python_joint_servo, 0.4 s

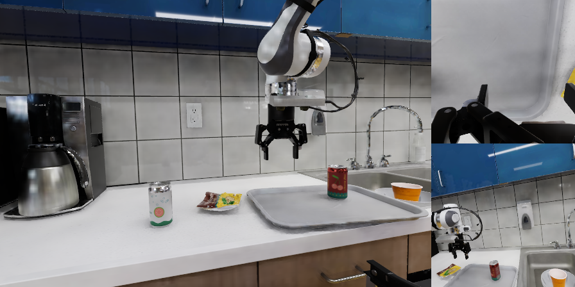R joints 0 1 12 -137 0 138 16, 486 105 144, 0 1 -100, 11 99 1, 88. Camera -71 427 234, 97 -22 -6, -22 -97 -3
arm.servo_j([0.005, 0.010, 0.207, -2.384, 0.000, 2.408, 0.272])
arm.gripper.move(0.088)

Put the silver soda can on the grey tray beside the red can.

arm.servo_j([0.081, 0.074, 0.274, -2.300, -0.035, 2.373, 0.453])
arm.gripper.move(0.087)
